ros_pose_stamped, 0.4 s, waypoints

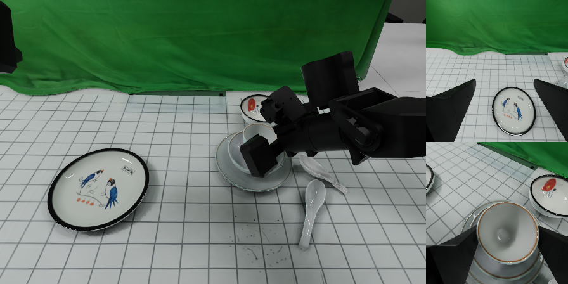R 421 -78 77, 54 45 -71, 64 -77 0, 66. L 356 303 287, 77 1 -64, 1 -100 1, 84. Camera 96 35 426, 68 -4 -74, -2 -100 3
right_pose: {position: {x: 0.4212, y: -0.0784, z: 0.0774}, orientation: {x: -0.868, y: -0.316, z: -0.360, w: 0.128}}
right_gripper: {position: 0.0662}
left_pose: {position: {x: 0.3563, y: 0.3031, z: 0.2873}, orientation: {x: 0.904, y: 0.008, z: 0.427, w: 0.001}}
left_gripper: {position: 0.0842}

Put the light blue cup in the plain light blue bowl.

right_pose: {position: {x: 0.4215, y: -0.0782, z: 0.0746}, orientation: {x: -0.867, y: -0.316, z: -0.362, w: 0.128}}
right_gripper: {position: 0.0259}
left_pose: {position: {x: 0.3563, y: 0.3031, z: 0.2871}, orientation: {x: 0.904, y: 0.009, z: 0.427, w: 0.001}}
